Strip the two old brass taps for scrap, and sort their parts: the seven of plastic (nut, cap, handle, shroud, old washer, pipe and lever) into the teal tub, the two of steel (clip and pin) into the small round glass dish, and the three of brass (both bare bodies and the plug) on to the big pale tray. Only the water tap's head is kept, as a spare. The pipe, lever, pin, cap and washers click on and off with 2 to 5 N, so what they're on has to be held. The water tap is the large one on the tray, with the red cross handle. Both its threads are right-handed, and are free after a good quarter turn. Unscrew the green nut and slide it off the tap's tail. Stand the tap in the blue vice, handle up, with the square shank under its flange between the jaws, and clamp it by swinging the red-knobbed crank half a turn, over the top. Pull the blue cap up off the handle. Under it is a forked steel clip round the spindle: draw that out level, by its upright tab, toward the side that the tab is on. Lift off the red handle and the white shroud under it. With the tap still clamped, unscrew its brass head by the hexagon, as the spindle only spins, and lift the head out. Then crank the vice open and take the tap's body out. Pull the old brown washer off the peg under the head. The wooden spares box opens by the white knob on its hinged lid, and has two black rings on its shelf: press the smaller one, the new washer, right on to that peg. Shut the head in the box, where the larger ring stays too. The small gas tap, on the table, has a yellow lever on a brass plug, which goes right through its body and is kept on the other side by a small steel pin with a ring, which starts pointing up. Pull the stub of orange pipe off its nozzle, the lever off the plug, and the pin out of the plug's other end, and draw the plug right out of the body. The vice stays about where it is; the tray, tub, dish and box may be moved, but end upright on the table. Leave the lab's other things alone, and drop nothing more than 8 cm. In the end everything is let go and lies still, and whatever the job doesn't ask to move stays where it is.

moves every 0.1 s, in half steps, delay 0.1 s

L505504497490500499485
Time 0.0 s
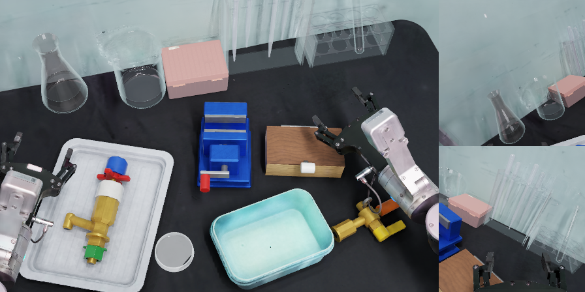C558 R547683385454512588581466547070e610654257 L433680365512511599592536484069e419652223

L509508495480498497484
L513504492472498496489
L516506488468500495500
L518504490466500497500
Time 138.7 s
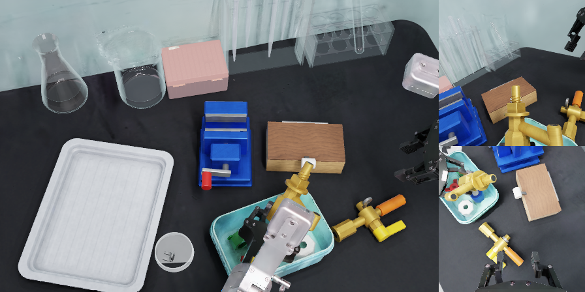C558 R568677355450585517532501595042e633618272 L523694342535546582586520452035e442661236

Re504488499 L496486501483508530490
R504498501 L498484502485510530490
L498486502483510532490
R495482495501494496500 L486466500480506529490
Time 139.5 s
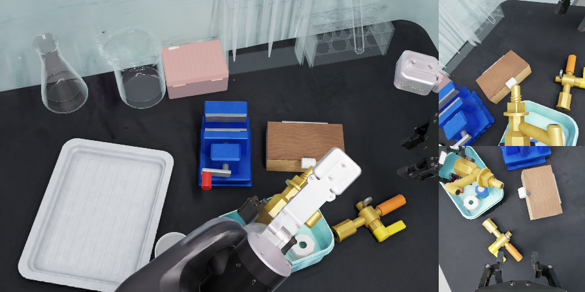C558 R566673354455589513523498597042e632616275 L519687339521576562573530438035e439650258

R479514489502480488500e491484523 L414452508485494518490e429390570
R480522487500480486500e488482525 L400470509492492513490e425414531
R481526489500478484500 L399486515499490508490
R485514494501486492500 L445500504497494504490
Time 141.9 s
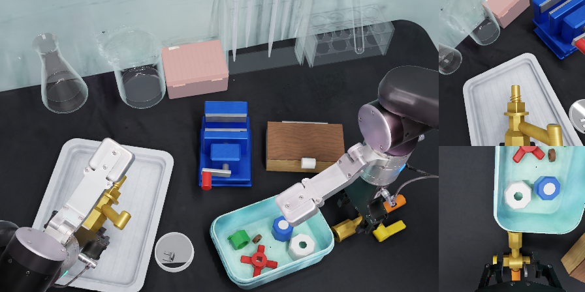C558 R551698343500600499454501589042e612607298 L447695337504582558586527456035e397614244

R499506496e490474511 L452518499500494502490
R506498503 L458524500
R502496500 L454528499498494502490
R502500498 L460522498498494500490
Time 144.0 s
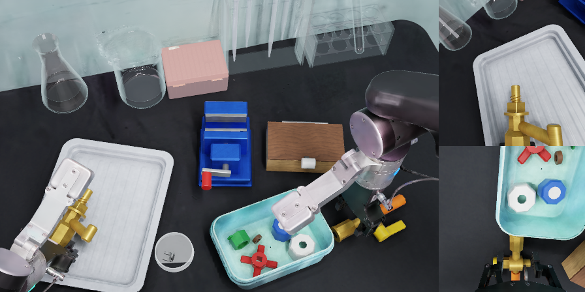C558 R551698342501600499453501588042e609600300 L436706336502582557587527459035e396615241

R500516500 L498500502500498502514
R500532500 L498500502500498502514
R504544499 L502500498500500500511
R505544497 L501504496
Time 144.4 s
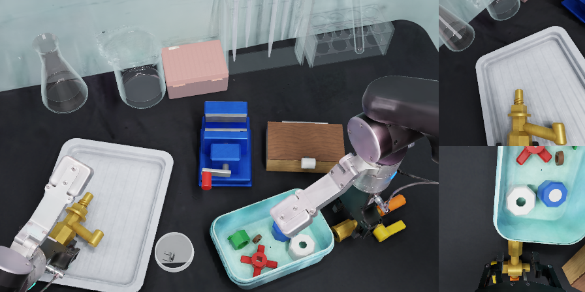C558 R550702343500600500453500588042e608601301 L436705337501582558587528460046e397615241

R505540497 L501504496
R502538498 L501504496
R502522500500500500468
R502510498500500500468
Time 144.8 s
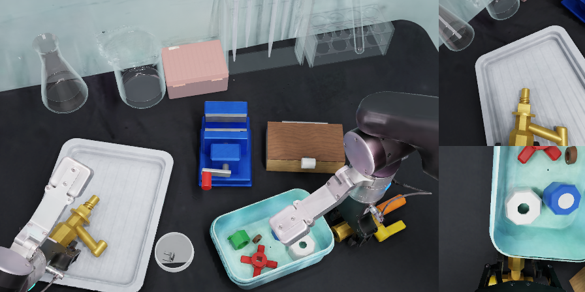C558 R551709343500600500453500588037e606605301 L436706337501582558587528460047e397615241

R504502501500502500479
R504502501500502498488
R504502501500502498488
R502502500500500500488
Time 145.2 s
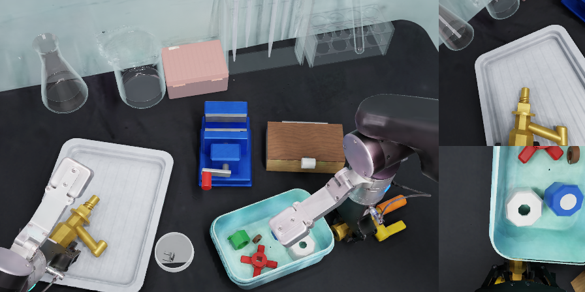C558 R551710343501600500453500588023e606605301 L436706337501582558587528460047e396615241

R502482500 L500484500
R502464500 L500468500
R499446504 L497446506
R497438506 L497436508
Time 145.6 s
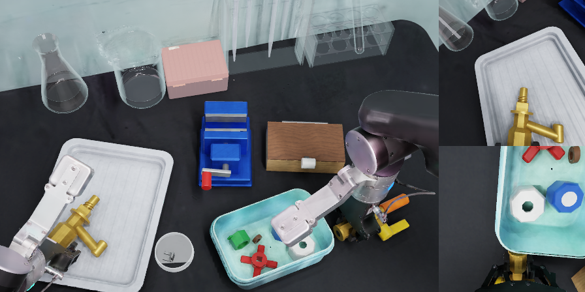C558 R552705342501600499453502588023e608602301 L436701336501582557587527459047e396613240

R497438508 L496442514
R497444508 L493454519502504500500
R497466506e502472500 L496474514
R495484505e498480502 L493486509
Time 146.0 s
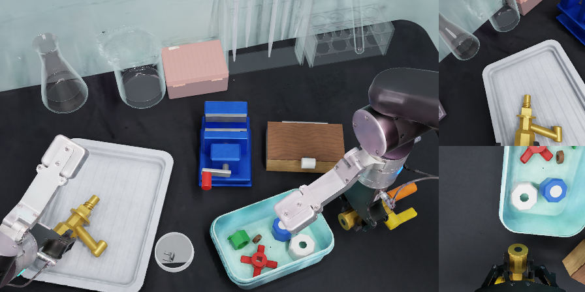C558 R551696342501600499453501588023e610598300 L436694338502582557587527458047e395610239

R499494504 L493496503
R497494504 L495496503
R498496502 L495496503
R498496502 L495496503
L495496503
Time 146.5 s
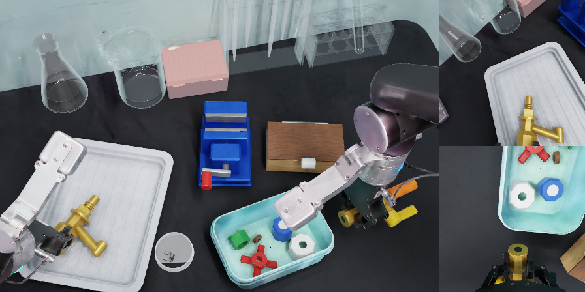C558 R551695342501600499453501588023e609596300 L436693338502582557586527458047e395610239

L498498502
hold
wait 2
R497498504504492499490 L519492509499500492487
R495496507508482499490 L538486516496500483487
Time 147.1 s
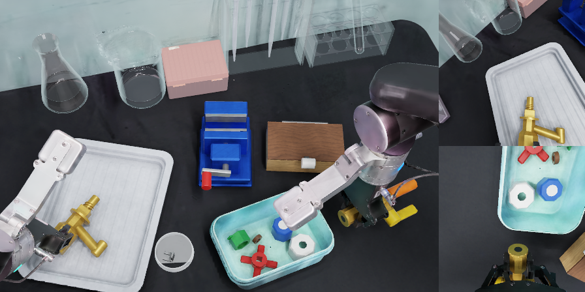C558 R551695343501600501451500587023e610596300 L437692338503582557587526458044e395610240

R493496509512474500490 L557478523496500475490
R495496509512472498490 L565476526496500473500
R497496508508478497490 L553478524497500479500
R495496507510478499490 L555478524497500477500
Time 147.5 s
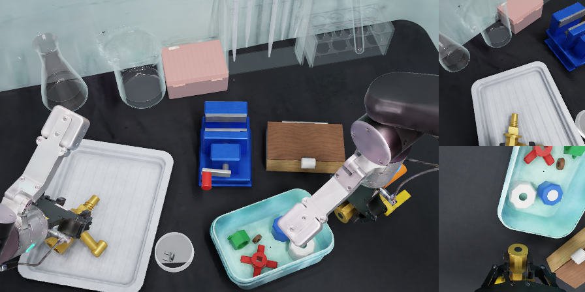C558 R550694344501600508438494578023e610595300 L446689342516583554590511458034e396610243

R492496511512474500490 L563476525494500473500
R497496506508478497490e498484500 L555478522495502477500
R497496508510478497490e498484500 L555478524497502479500
R492494511512474498490 L563478523496500475500
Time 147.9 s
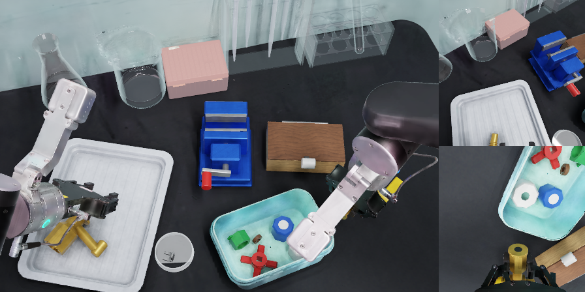C558 R548693346500599517424489564023e610592300 L458684347531580551590492458034e398612248

R495496509510478499490 L557478523495500477500
R497496510510478499490 L555478522495500477500
R497496510510474497490 L563476525496500473500
R497496508508478497490 L557480523497502477500e519522521
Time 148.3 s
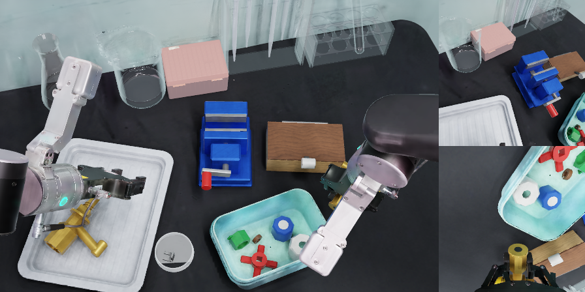C558 R547692348497597524414485549023e611591299 L470679352545575548587475458034e402614253

R495496509510478499490 L556482520495502477500e523524522
R495496509512474500490 L564480520492500473500
R497496506510478497490 L558482519495500477500
R497496508510478497490 L558482521495500477500
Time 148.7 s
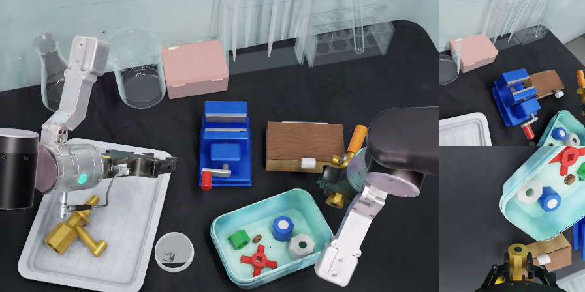C558 R546691350494595530407483533023e612589299 L481675356557569546582460459034e406618258

R494496511510474499490 L566478522494500473500
R497496510508480499490 L558480521495502477500
R499496510510480497490 L558482521495502477500
R495496509512474498490 L563478523494500473500
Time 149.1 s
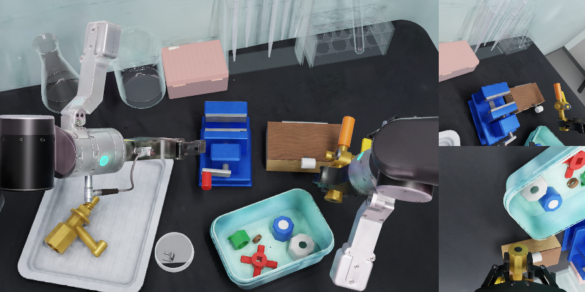C558 R544691352489593536403482515023e613589298 L492671360568560543574445461034e411621263

R497496506510478499490 L558480519495500477500
R497496508510478499490e516508490 L556482518495500477500
R495496509510474497490e516510490 L564478521494500473500
R495498507508480499490 L556484518495500477500
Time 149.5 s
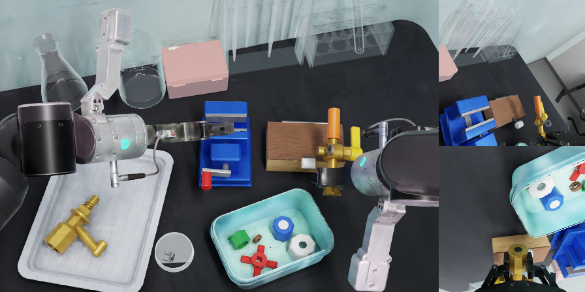C558 R543690354483590541402483495023e615589297 L503666365577548541562431463034e417623267

R493496509510476499490 L548486515495500481500
R492496511514470498490 L544486515495500481500
R499498506508480499490 L533490509498502488500
R499498506508480499490 L514498504
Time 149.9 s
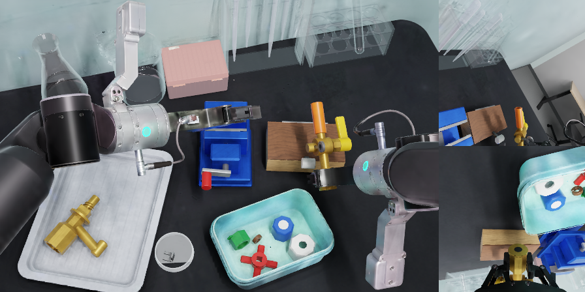C558 R541689355476587543404485477023e617589295 L511663367583540540554423465034e422626271

R494494513514470498490e516512488 Le506510499
R494494515516466498490e518514487 L504500499e505510497
R496496514514468498490 L507500497
R496496514514468498490 L505502497
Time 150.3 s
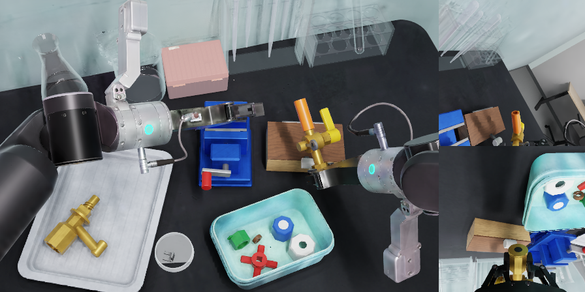C558 R539688357467583546411489456023e619590294 L511663368583540540554423465034e423627271

R496494516514466498490 L504500499
R498494516517466496490
R498494516517470496490e511514492
R500496512508482499490e511518492
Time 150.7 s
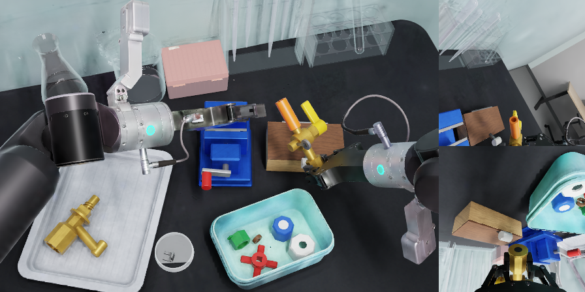C558 R537686360456578545427498432023e620590293 L512663368583540540554423465034e424627271

R499498510508484501490
R496496512512474500490
R499498510508480497490
R502498512508486497490
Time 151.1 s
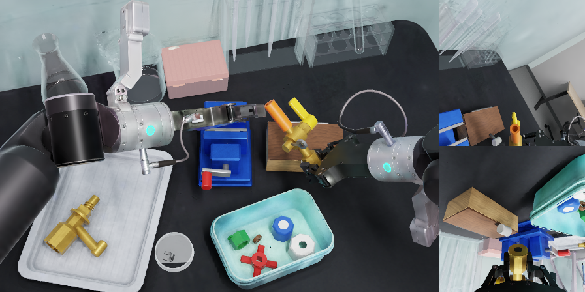C558 R537686361450575543437502422023e621592292 L512663368583540540554423465034e424627271

R495496509508482499490e502510498
R499498506504488499490e505510497
R503500507
hold
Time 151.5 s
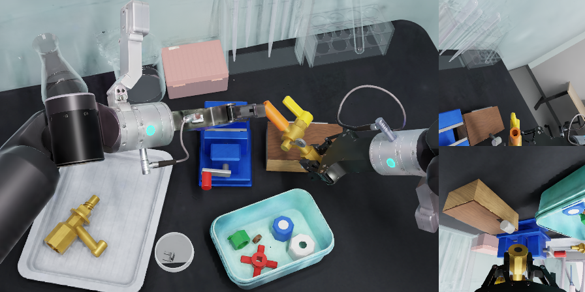C558 R536685362447574541444505417023e621592292 L512663368583540540553423465034e424627271

hold
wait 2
L511506506498498500500
L524514514496498497500
L532518517
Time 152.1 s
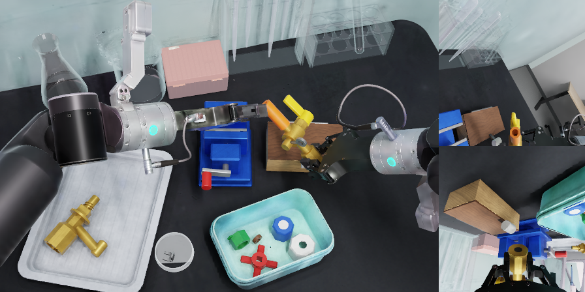C558 R536685363447574541444506417023e621593292 L513664368583540540553423465034e425627272

L530520519498498498500
L528516516
L526514516
L515508510500500500472
